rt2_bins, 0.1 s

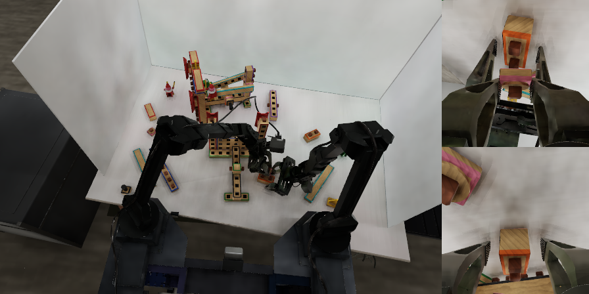R 227 -142 16, 11 49 -87, -96 27 3, 61. L 242 -127 79, -29 -52 -80, 95 -23 -19, 31. Camera -197 31 996, 50 3 -87, 7 -100 1

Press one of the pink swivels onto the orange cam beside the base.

0 129 128 129 128 128 128 22 128 128 128 128 128 128 255
